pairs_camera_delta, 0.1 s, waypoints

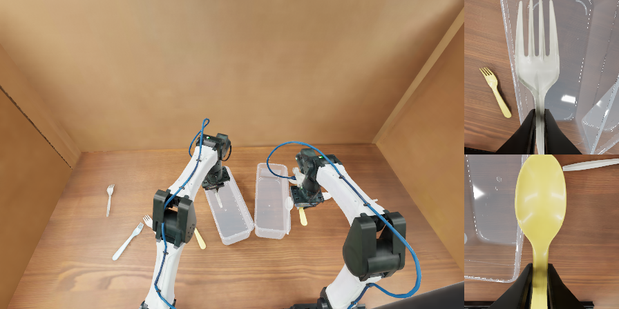R 250 188 818, -1 65 76, 100 -3 4, 14. L -64 136 868, -1 67 74, 94 -24 23, 8. Camera 891, 1 -66 -75

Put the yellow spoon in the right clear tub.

R: position x=-62 y=-15 z=+29 rotation rx=-1.2 ry=+4.2 rz=+4.2 grip=-14 | L: position x=+29 y=+28 z=+40 rotation rx=+0.4 ry=-0.9 rz=-1.3 grip=-8
